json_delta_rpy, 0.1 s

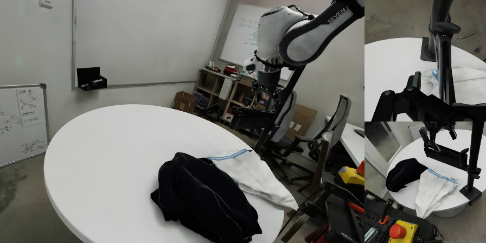R 457 -327 266, -25 -44 -86, -87 49 0, 88. Camera 379 456 408, 44 -80 -40, -78 -56 27

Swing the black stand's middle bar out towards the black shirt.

{"arm": {"position": {"x": 0.0, "y": -0.8, "z": -0.3}, "grip": 0.96}}
